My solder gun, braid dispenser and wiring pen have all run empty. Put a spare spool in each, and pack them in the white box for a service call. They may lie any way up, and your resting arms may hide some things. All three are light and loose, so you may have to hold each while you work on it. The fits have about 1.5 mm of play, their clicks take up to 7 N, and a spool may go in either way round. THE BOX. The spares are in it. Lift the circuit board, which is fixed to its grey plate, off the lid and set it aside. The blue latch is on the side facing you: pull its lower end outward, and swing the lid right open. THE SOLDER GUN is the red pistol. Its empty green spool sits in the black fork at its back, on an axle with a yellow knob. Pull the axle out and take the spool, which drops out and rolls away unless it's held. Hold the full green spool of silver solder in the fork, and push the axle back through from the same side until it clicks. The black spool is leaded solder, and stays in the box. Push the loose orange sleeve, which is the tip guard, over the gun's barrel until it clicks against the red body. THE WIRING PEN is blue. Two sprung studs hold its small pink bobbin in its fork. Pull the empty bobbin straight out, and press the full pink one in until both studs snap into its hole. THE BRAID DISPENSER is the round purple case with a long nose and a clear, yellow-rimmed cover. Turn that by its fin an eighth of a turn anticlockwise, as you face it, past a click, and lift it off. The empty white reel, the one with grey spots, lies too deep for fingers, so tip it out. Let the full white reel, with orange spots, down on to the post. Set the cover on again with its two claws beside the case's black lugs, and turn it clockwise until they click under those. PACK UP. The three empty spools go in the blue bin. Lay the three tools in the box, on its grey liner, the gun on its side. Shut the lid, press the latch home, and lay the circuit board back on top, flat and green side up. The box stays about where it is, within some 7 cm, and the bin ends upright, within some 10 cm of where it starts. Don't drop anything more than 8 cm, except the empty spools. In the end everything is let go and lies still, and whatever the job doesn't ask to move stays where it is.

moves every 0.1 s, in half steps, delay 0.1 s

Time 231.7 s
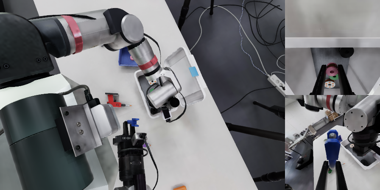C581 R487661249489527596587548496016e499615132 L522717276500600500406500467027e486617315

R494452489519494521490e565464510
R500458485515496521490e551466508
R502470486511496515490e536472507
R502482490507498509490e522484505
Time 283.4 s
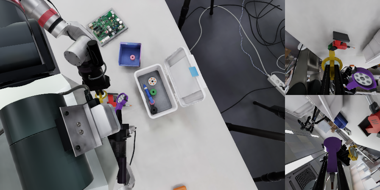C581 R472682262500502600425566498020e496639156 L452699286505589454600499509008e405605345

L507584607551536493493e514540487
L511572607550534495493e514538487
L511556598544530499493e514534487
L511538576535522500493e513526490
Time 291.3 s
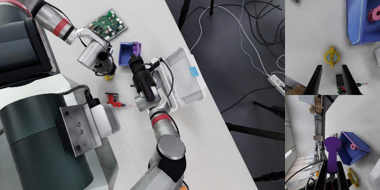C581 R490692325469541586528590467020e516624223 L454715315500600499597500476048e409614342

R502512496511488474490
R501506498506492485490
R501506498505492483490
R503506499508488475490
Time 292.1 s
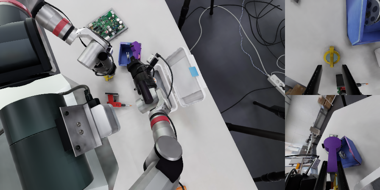C581 R491695324469541586560578485020e514627222 L454715315500600499597500476048e409614342

R501504498508490475490
R501504498506492485490
R504506500506492485490
R504504502508488475490
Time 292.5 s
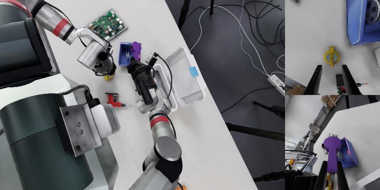C581 R492696324469541586572569493020e514627222 L454715315500600499597500476048e409614342

R502502501505492483490
R502502501506494485490e493508495
R504504500509490478490e492510494
R503504499507492483490
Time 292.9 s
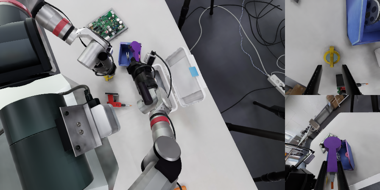C581 R493696324470541586582557502020e513628222 L454715315500600499597500476048e409614342

R502502501507492483490
R502504501508490477490
R502504501506492485490
hold
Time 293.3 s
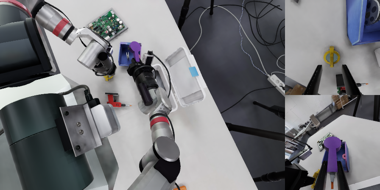C581 R494697324469541586588546510020e512628222 L454715315500600499597500476048e409614342

hold
hold
hold
R493498495500502506490e504504491
R479494482501506524490e506512476
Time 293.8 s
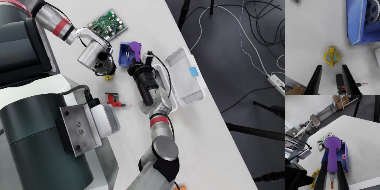C581 R493697324469540586588546510020e512629221 L454715315500600499597500476048e409614342

R467488464502512546490e508522456
R459478448502518566490e508532436
R459462437504522582490e505536417
R469444428507528592490e499538404
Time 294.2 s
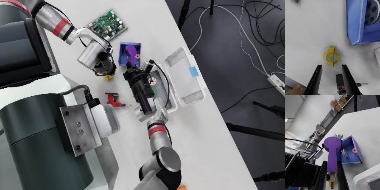C581 R485691314465522591558582503020e512634209 L454715315500600499597500476048e409614342

R488430421510532600490e492534390
R508420414514532601490e484530385
R527416411515534598490e478520382
R542418407516534591490e473510384
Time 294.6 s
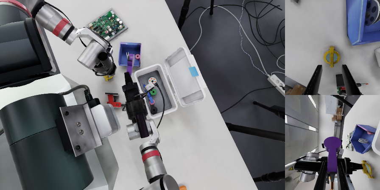C581 R486675297482492598488599506020e510640187 L454715315500600499597500476048e409614342

R551424406517534583490e470502392
R554436412517530572490e471494405
R548448423514524558490e474490424
R538464440511520541490e479490441
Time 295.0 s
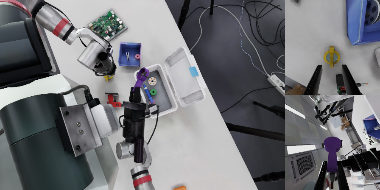C581 R496660279512479597442578524020e505640168 L454715315500600499597500476048e409614342

R524480464508512523490e485494468
R509492484503504508490e495498487
R502498494
hold
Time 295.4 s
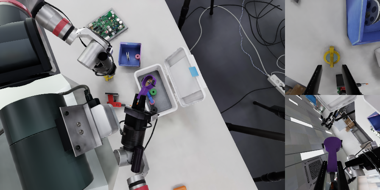C581 R499658275519477595436571530020e503639162 L454715315500600499597500476048e409614342

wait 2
R510502487502506510490e494500493
R530506454509516530490e482496475
R549514414517526553490e469492456
R561520382523536564490e460486446
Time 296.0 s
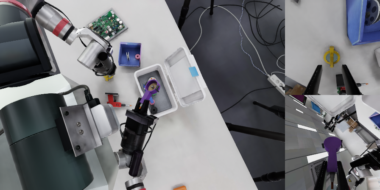C581 R505659265534476591426553542020e499638157 L454715315500600499597500476048e409614342

R558522368524540560490e458482445
R543522379524534547490e465482455
R524514419516522529490e477488473
R507506468504510510490e489494489
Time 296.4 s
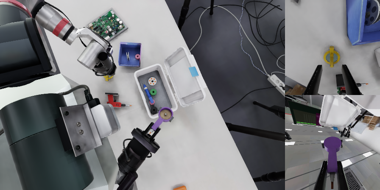C581 R514662243561479576426519564020e493635149 L454715315500600499597500476048e409614342

R500502494
hold
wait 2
L509496499e504500502
L536486498501498498500e519504506
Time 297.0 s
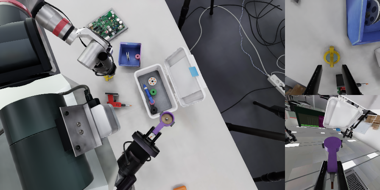C581 R515663241564480574427517567020e492635148 L454715315499600499597501476048e411614342

L572468494e543510512
L599452487500498496500e563512516
L615436484e579508518
L617422480500502496500e590502519
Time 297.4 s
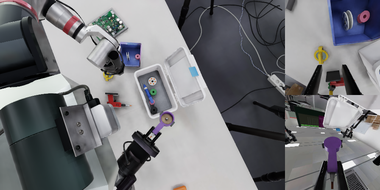C581 R515663241564480574427517567020e492635148 L471706313500600499598500478048e421615345

L612410478502506494500e595494516
L597404476504508495500e594488514
L581408478505510498500e587484509
L562418481507510499500e576480504
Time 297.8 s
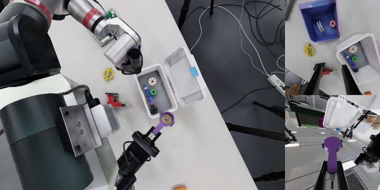C581 R515663241564480574427517567020e492635148 L490687309501600502597500474048e438614348

L545434486505508498500e558482503
L525460491503506497500e534488501
L512484497e515494500
L503496497
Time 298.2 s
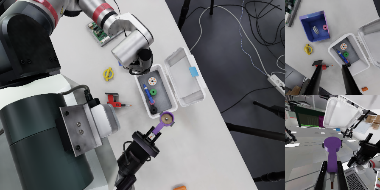C581 R515663241564480574427517567020e492635148 L496678308502600505596499471048e447611348

hold
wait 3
L508506497e506504496
L522528494e516514487
L539556490498498499500e529528478
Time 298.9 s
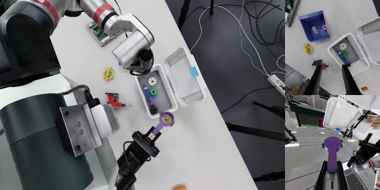C581 R515663241564480574427517567020e492635148 L497680307502600505596499471048e449612347

L551578487e538536466
L556592487503500499500e547542457
L554596486507504499500e549540451
L547592487509508499500e548536449
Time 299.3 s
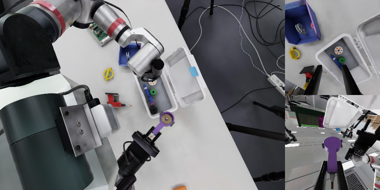C581 R515663241564480574427517567020e492635148 L508696305503600506596499471048e456619340

L539578490512510498500e542528453
L530560495510510498500e532520461
L519536497505508498500e519512475
L509514499e508504491
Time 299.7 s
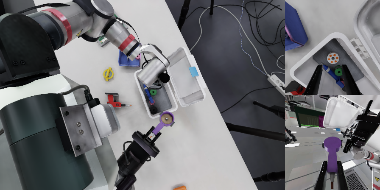C581 R515663241564480574427517567020e492635148 L515712303504599512594500465048e464624332

L503502499
hold
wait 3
L502504501502484501509
L502508501500470500509
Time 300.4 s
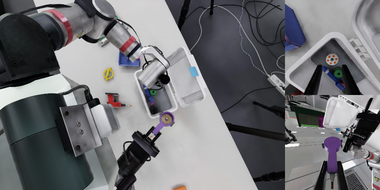C581 R515663241564480574427517567020e492635148 L515712304504599513595500469052e464625330

L502510496500466500505
L498510499500466500500
L499510497500466500500
L498510499500464500500
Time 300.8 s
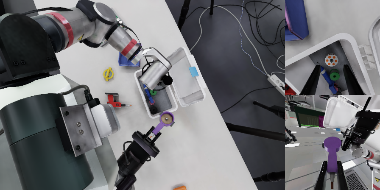C581 R515663241564480574427517567020e492635148 L516714303501599514600500494056e465627328

L499510497497466501500
L498510499499466502500
L496518498499480502500
L497524497
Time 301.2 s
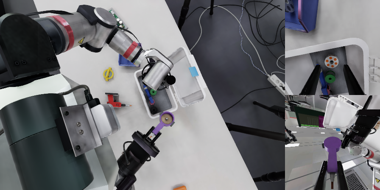C581 R515663241564480574427517567020e492635148 L516716303498599513599500516056e465629325

L497516501
L498516499
L498520499
L496518498
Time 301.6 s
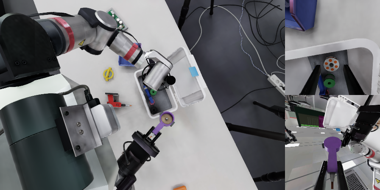C581 R515663241564480574427517567020e492635148 L516719303498599513599500516056e465630323

L496514498
L496514498
L496510498500500500460
L496504500500500500460
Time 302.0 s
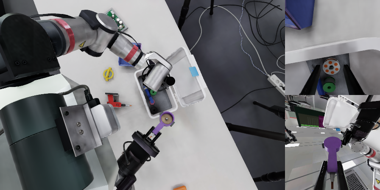C581 R515663241564480574427517567020e492635148 L516722303498599513599500516044e465631322

L496504500500500500460
L496504500500500500460
L496504500500500500460
L496494500
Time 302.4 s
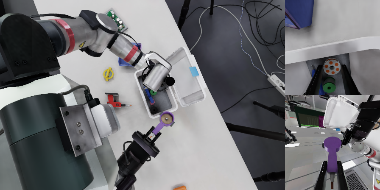C581 R515663241564480574427517567020e492635148 L516722303498599513599499516044e465631322

L496482500
L497476501
L500476500
L500476500
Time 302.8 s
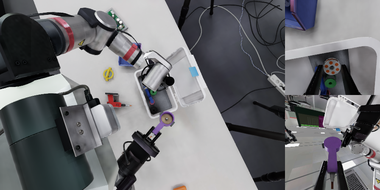C581 R515663241564480574427517567020e492635148 L515719303498599514599500515044e465630324

L502476501
L502486501
L502494501
hold
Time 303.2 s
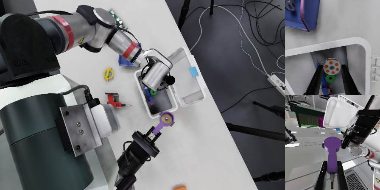C581 R515663241564480574427517567020e492635148 L515715303498599513599500515044e465629326

hold
L508482497496496500490e507492505
L523438486489486500490e513476521
L539384475482480497490e522456535
L538346466476480494490e524440547
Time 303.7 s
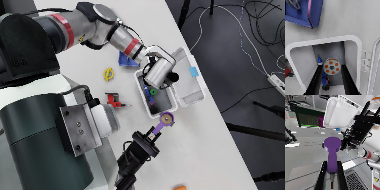C581 R515663241564480574427517567020e492635148 L518703299497600505597502524044e467624329

L525338467480486496490e521434548
L507360473486494498490e517440537
L500408485492498499490e509460525
L499462497e502484512
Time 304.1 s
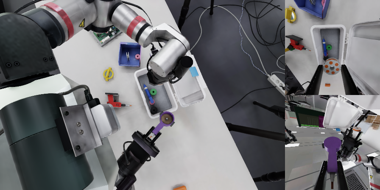C581 R515663241564480574427517567020e492635148 L521675294499600493595503531044e470614336

L498492499
L500500500
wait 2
L508492475496498500490e515498491
L526468413490496502490e554488464
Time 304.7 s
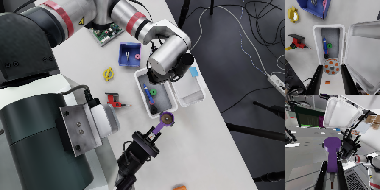C581 R515663241564480574427517567020e492635148 L521674292498600493595504532044e474611334

L535438345486496507490e596472428
L527422318488498508490e610456405
L508428338494500508490e594450405
L497452394500502506490e559460432
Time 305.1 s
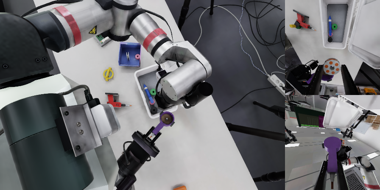C581 R515663241564480574427517567020e492635148 L526660259493598484593513535044e488606323

L498480458e524482469
L500498494
hold
hold
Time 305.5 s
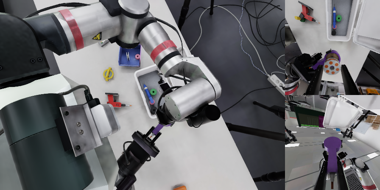C581 R515663241564480574427517567020e492635148 L526658254492598484593513534044e494603316

hold
L498510499
L499518497
L500524496503500499490
L498524495e503494499
L498518495e504490502
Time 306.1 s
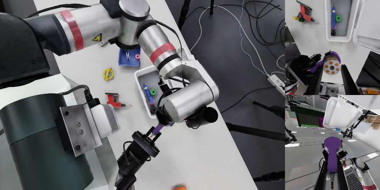C581 R515663241564480574427517567020e492635148 L525662253492599485593513534044e494604315

L502510501
L501510498
L499510497
L499512497
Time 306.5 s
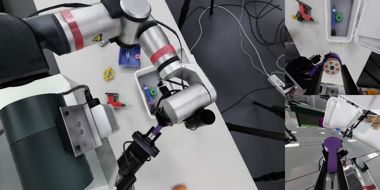C581 R515663241564480574427517567020e492635148 L525664253492599486593512535044e494603315

L499514497
L499508497
hold
L500502500500500500514
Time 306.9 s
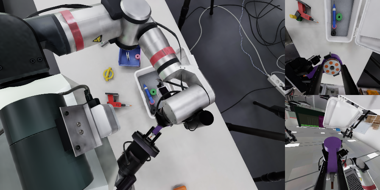C581 R515663241564480574427517567020e492635148 L525665252492599486593512535044e494604315

L500502500500500500510
L500502500500500500508
hold
hold
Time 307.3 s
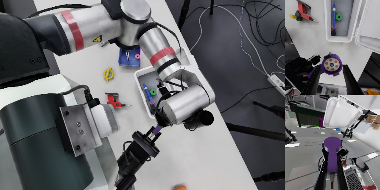C581 R515663241564480574427517567020e492635148 L525665252492599486593512535053e494604315

hold
L501492503
L500482504
L502476505
L502474505
L502478505e504476510
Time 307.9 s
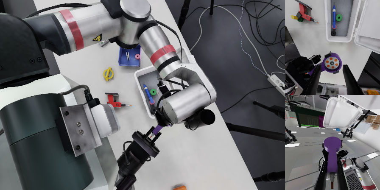C581 R515663241564480574427517567020e492635148 L525663253492599486593513534053e494602316

L502480505e504476510
L501482507
L500484504
L503488503
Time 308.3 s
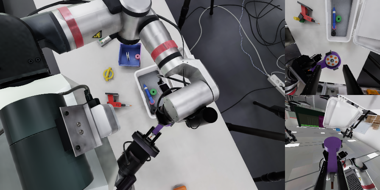C581 R515663241564480574427517567020e492635148 L525659254492599486593513534053e495599317

L502494501
L502496501
L502496501
L500496500
L500496500
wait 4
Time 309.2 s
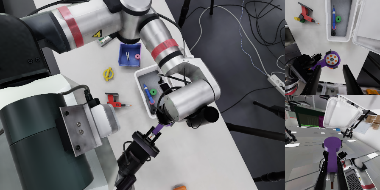C581 R515663241564480574427517567020e492635148 L526658254492599486593512535053e494599318

L499504508501500498500e497502507
L490516528504502495500e486504522
L478532556510504491500e473510543
L463546578514506488500e459514556
L446550588515508489500e447514569
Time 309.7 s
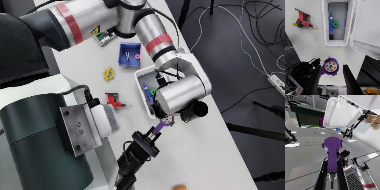C581 R515663241564480574427517567020e492635148 L522663264499600492595504532053e489600325

L429550590515510491500e437512571
L417544582513512490500e429508570
L406538573509512493500e427502565
L406528558506512496500e431498555
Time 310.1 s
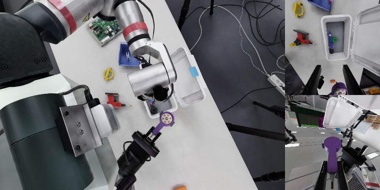C581 R515663241564480574427517567020e492635148 L506671281506600501597494524053e477601338

L414518544505510498500e438496543
L430510527503508499500e453496530
L457504514e471496518
L482502506e486498507
